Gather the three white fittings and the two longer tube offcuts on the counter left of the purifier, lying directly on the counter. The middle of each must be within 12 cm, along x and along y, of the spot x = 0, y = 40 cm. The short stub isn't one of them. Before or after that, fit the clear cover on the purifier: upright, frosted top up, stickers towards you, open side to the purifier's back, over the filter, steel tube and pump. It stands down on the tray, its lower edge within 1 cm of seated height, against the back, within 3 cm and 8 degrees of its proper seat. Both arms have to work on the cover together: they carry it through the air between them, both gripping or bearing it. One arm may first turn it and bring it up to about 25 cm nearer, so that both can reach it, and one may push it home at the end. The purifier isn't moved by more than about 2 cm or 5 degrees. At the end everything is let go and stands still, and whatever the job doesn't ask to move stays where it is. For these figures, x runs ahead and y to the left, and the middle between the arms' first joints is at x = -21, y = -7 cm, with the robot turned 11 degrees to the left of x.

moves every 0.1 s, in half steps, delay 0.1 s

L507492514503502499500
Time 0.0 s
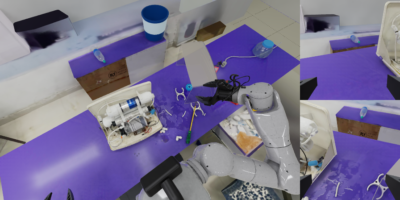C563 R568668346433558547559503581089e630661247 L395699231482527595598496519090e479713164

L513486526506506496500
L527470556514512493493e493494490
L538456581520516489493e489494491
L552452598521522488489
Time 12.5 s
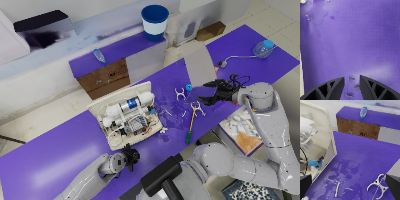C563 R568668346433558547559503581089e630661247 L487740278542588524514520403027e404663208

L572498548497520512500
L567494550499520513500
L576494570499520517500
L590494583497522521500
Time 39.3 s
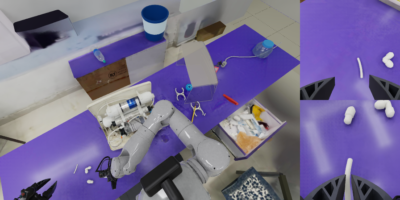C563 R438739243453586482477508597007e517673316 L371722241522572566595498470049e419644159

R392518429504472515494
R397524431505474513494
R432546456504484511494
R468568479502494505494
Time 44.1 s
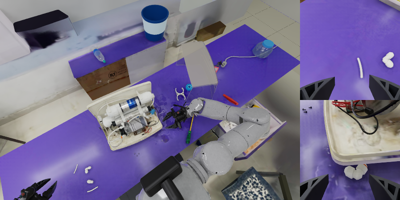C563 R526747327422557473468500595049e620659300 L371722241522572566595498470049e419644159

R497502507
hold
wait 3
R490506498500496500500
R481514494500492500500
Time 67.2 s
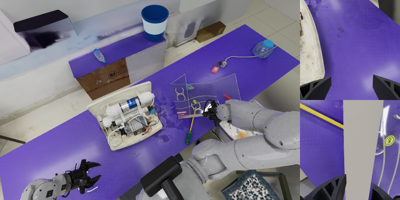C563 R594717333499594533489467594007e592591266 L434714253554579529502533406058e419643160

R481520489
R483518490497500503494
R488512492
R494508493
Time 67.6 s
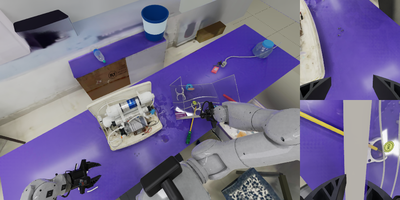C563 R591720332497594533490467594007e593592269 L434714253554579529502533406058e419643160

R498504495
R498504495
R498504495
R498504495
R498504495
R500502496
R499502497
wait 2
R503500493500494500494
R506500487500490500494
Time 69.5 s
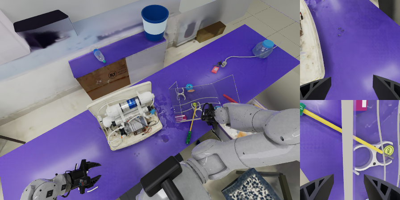C563 R591721330495595531486469594037e593592268 L434714253554579529502533406058e419643160

hold
hold
R513488501 L512504508504506502500
R525480498 L523508517508512506500
R557456495 L556518541518528513511
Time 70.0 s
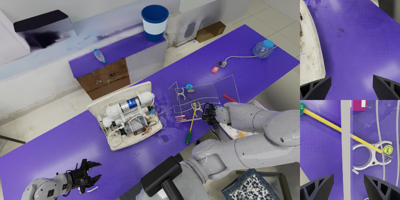C563 R593719330495595531485469594037e592591265 L436715254554579529498535406058e417645162

R580438493 L579526558528542521511
R606422500503508499500 L604528570534554522512
R614416501502510501500 L615526575538560524507
R610426539498536508493 L623520576539564525509
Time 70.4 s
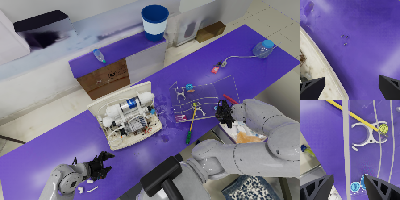C563 R611704328494595530488469594037e590590260 L454722268548583529458551425074e411658172

R598442574494562517493 L626516575540564523507
R586458596492572523488e545524580 L630510572541564521508
R580464609491578524491e558538584 L631504569539566520505e515632630
R571470614491578529487 L633496565539568520505e534624637
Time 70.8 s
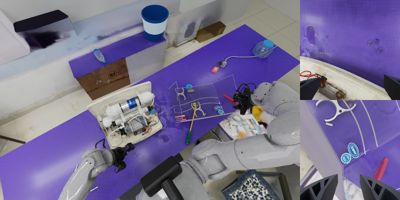C563 R630694346494596528544478587023e595594271 L477726283545584531421554470084e409678195

R573474615491580529490 L638490568539566516500
R574488613491580529489 L628486556537564515500
R574500613493580530494 L619480552535560514500
R566534605494574528495 L597480542529550513500
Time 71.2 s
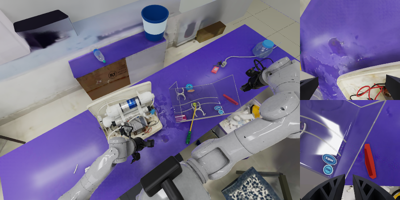C563 R644690369488596526589499545007e605610291 L502724295549581531413544524087e417694220

R561560598496570529500 L582480533524540511500e527492585
R540576567500548524496e535642562 L582480533524542509500e530484584
R529578542504532515500 L586480537527548512500
R511584525504526520500 L606476546534554511500
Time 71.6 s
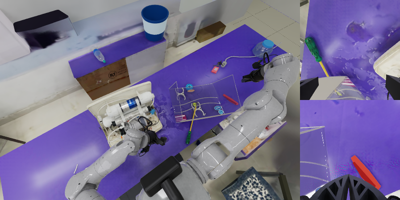C563 R653703384483593531598515509000e612636306 L521720302554579529424531558087e424690239

R509588515505524522500 L615476557542560515500e534396619
R502598486509534544500 L605488559541546506500e543432588
R495600463512544565500 L594496558537530495500
R488580435514544575500 L550516536516504483500
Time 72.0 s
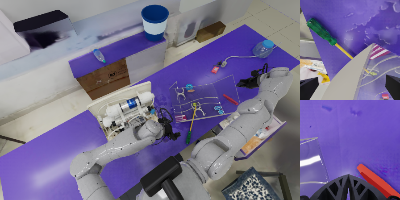C563 R653722382465583543589544488000e617656304 L543716315563571533448507585087e429680254

R481552421517542578500 L512526521503484475500e488522479
R489538409514538579500 L498546532496476470500e489540466
R493526439510526542500 L497536521497486483500
R488516426510530551500e545436435 L500542529496482480500
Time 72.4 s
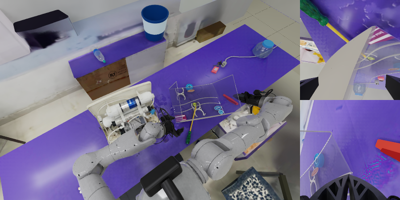C563 R649729371443556561556580479000e621671295 L545721320569559541441515579087e430684253

R467530428510532555500e539448434 L508530536499488484500
R453548426507534562500e533482423 L505538527495496498500
R455534460505522542500e521498444 L508510517
R464518501503506512500 L505504504
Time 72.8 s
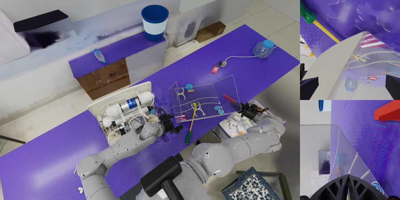C563 R642736359441530575520595477000e627666283 L546726327571555545437521575087e433689252

R481504513
R493502501
R500500500
hold
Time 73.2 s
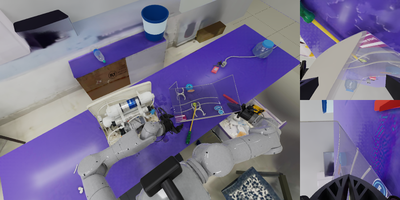C563 R639736360441529575519596478000e628665282 L546727327571555545437521575087e434689253

R497502501 L507502503
R497502501 L513504510
R494500504 L517504512
R493500506 L518504513
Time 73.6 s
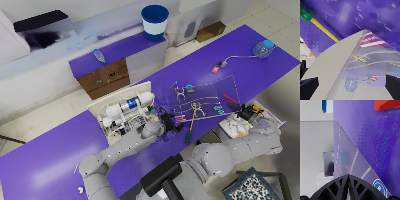C563 R639736361441529575519596478000e628665282 L548727329571555545437521575087e435689254

R494500504e503500488 L516504509502502501500
R495500502e505502485 L515502507
R495496502 L511498501501502498500
R491500500 L513492495
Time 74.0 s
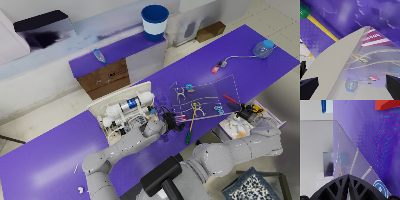C563 R638736361442530576520595478000e628665281 L550728330571555545437520575087e437689255

R488500501501496503500 L518490490500504496500
R486500502 L522488486500506496500
R486500502 L522488486500504496500
R487502500 L521488488500504496500
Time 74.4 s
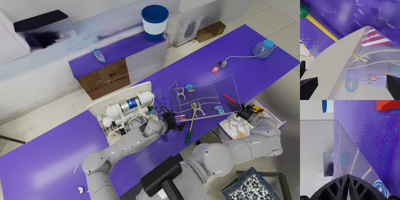C563 R638736361441530575520595478000e628666280 L551728330571555545437520575088e438689256

R486500502 L519488487500504496500
R486500502 L519488487500506496500
R487500500 L519488487500506496500
R487500500 L519488487500504496500
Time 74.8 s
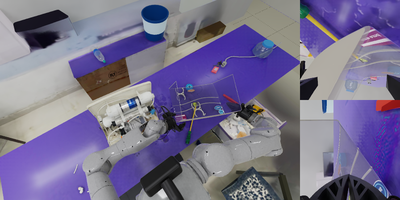C563 R638736361441530576520596478000e628665280 L551728330571555545437520575088e438689256

R486500502 L519488487500504496500
R486500502 L519488487500504496500
R486500502 L519488487500504496500
R486500502 L519488487500504496500
R486500502 L519488487500504496500
R486500502 L519488487500504496500
R486500502 L519488487500506496500
R484482501503498503500 L519472487497504492500
R482464501505498502500 L520456485496504489500
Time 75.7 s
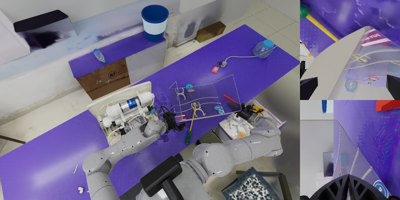C563 R639735361442529576521596479000e629663280 L551728330571555544437521575089e437689255

R476448500506494501500 L515436487495502487500
R470438497506492501500 L510430487493502486500
R469426495511494501500e512450450 L508420486490500484500
R468422492511494501500e511454437 L507414484488500483500
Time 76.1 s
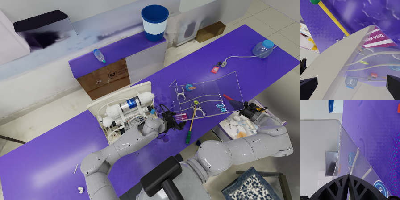C563 R637724360441528576524596484000e630653276 L549718329573553542437530571089e436688255

R470410497514494502500 L507404484486500483500
R468414498513492501500 L507402485486500483500
R469420497512492503500 L504398491484500482500
R468424498514494504500 L503398493482498483500
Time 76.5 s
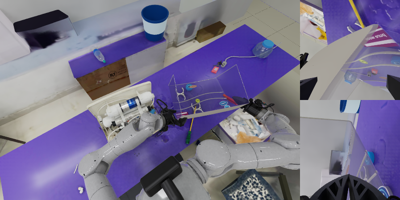C563 R635706359440522577526596493000e631644266 L547702328577552538438545564089e435685256

R471426502516494503500 L504396502476496480500e496454523
R470426504516492503500 L504396506471496478500e496444527
R469430506519492502500e499496469 L500396515466492478500
R469432506521494503500e500502467 L500398515462490476500
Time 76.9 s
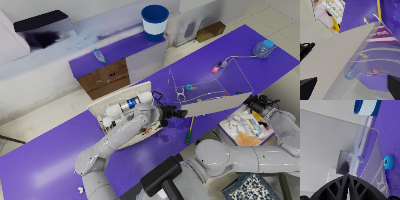C563 R632692360439513578527596505000e630640260 L544685331581550531441566547089e434677260

R471430506521494503500 L500402515462488478500
R469432506522492501500 L499406517461488480500
R470430504520494500500 L499406517461486480500
R469428501517494501500 L498406514463484481500
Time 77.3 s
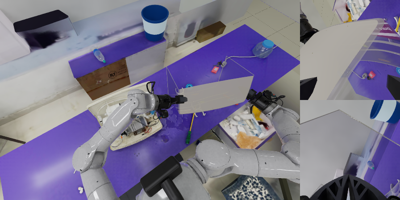C563 R630678361438503579529594519000e630639255 L541669336584547527448584515090e435667264

R468422498517494501500e495496472 L497402507463482481500
R467418496515492500500e494496469 L495398506461480480500
R467416496515492500500 L496400505461480480500
R466418498515492500500 L497406503461480480500e520472514
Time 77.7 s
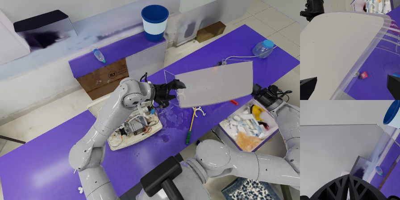C563 R627663360437496578530591529000e628637250 L537652339585545527459589479090e436658266

R465420495513492501500 L493412501461480480500e520478514
R465422495511492501500 L494414499459482479500
R462424496511492501500 L490420498461482480500
R460426495511490501500 L489422495460480482500
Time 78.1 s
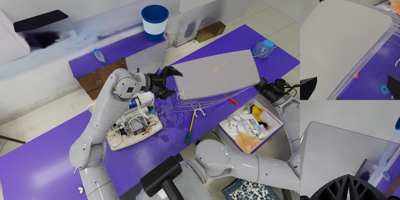C563 R624647360436490576531588537000e627633246 L532637341586543528477581445090e438652267

R457426493512490499500 L484426491460480482500
R455424493512490499500 L480426486462480483500
R435432483509484500500 L464436473469482486500
R420440479507482499500 L450442460477484487500
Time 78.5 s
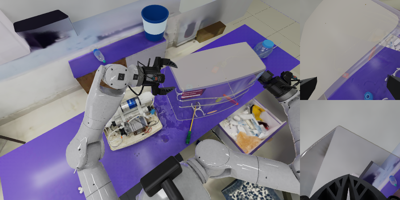C563 R618633358433486573531584544000e625630244 L525625338586543529496561421090e436647265

R401460470505476498500 L438460443490486498500
R391478464503470497500 L429476434500488509500
R386488457503468497500e490482493 L423484432502488514500
R387488455503466499500e490482493 L423486434502486514500
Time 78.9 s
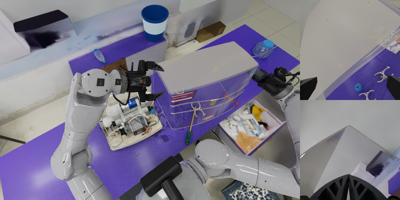C563 R603629354424487564527582550000e623627241 L512621328582546535503556417090e427645258

R387490453501466498500 L422488436504486515500
R386490452501468498500 L421488437504488515500e444470420
R387492448503468497500 L418490438502488514500e447468414
R386494446503466497500 L415492441502486514500
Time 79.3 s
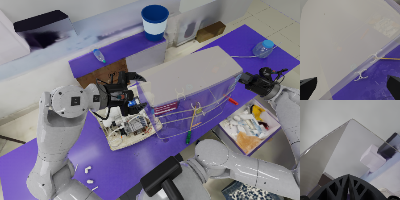C563 R581628345412489546519581556000e622625240 L492620314571556543505557418090e414641242

R389494445504468500500 L416494444501486512500
R390498443505470498500 L418496445502488510500
R391504441505472498500 L417500447503488508500e471492410
R391508441505472498500 L416504448501488507500e475492405
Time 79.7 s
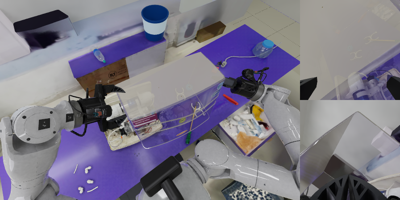C563 R562629336405490530511578561000e622625240 L473621302563561549508557418090e407639225

R391514439504470500500 L414510448500488509500
R393518440504472500500 L417516447501490507500
R396524439505474498500 L418520449500490504500
R397524437507472499500e518520528 L417522451500490504500
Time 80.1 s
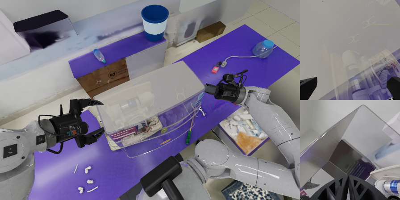C563 R545632328402490517504576565000e622625242 L457624293556564552511557418090e404639208

R408524442504474500500e518522532 L428518456500490504500
R419522446505478502500 L439514461501492503500
R439516456504484502500 L461508471502496501500
R455512464502486501500 L474502479503496499500
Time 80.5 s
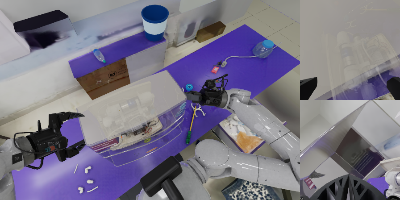C563 R528638320401491504496573568000e625628247 L439630284549567555515556419089e405638190

R473504472502490501500 L494496489
R485502480500494500500 L507494494
R490500484 L514492498
R491498485 L515494500
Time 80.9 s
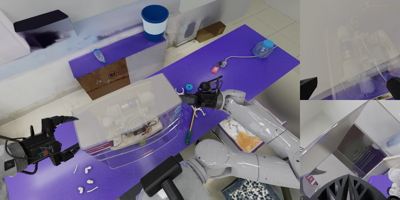C563 R526639318400491502495573569000e626629249 L437630283548567557517557419089e406638187

R491498485499494502500 L515494500
R491498485499494502500 L513494500
R491498485 L513492500
R492498483 L515492500
R492498483 L515492500
R491498485 L515494500
R491498485 L515494500
R491498485 L515494500
R491498485 L515494500
R490508489 L512502503
R488518492497494501500 L510510507
R485540500492494498500 L507534514501502498500
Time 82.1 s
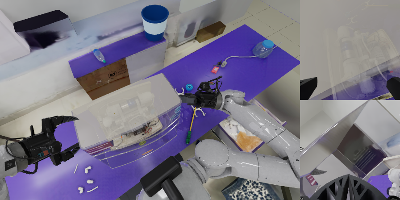C563 R525640319400491502494573568000e626629252 L437632284548567557517557419089e406639186

R482556505491494496500 L503550521499500497500
R477568512489492495500 L500566529
R475576517487492494500 L500572533
R473578521486492496500 L499578535497504497500
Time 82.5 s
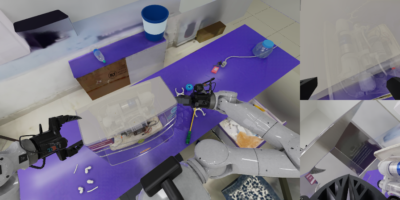C563 R523655325400496502498577563000e627631262 L434645290547567557518557419089e406642186

R471576520486492496500 L499576537497504497500
R469574523486492496500 L499576541
R470572526488492497500 L500576544
R469570530488492497500 L499574546498506499500
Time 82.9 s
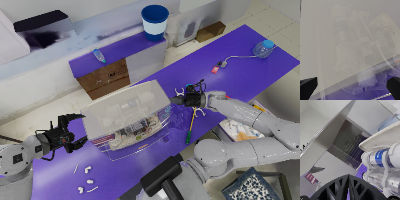C563 R519671333400501500500582557000e627636277 L430661298547568557518556419089e405645188

R466566531488492497500 L498570548500506500500
R467558529489492499500 L501560547501506498500
R469550525489492499500 L502552543501506498500
R476534513491492500500 L507532534
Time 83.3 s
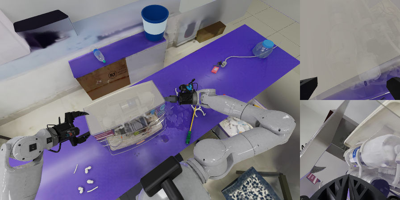C563 R515683341400504498502586551000e625643289 L426674306547569555516555418089e404647192

R480518504495494502500 L514518522
R485502493497494503500 L516502514
R489496486498494504500 L519494506
R489492486498494504500 L520490505502504496500
